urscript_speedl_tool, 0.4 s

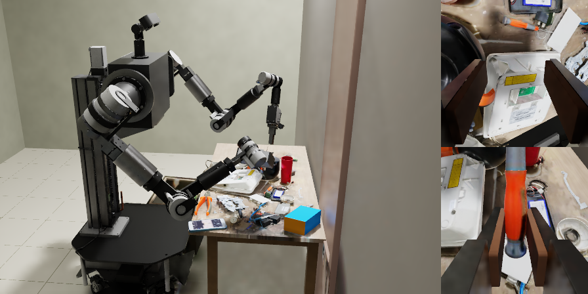R 182 739 1765, 31 64 70, 91 0 -40, 13. L 245 699 1993, -11 92 -38, -27 -40 -88, 36. Camera 913, 0 34 94, 100 0 0

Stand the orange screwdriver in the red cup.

speedl(in_tool([0.000, 0.000, 0.000, 0.00, 0.00, 0.00]), a=5) # right
rq_move(227) # right
speedl(in_tool([0.044, 0.346, 0.044, -0.63, -0.20, -0.03]), a=5) # left
rq_move(130) # left
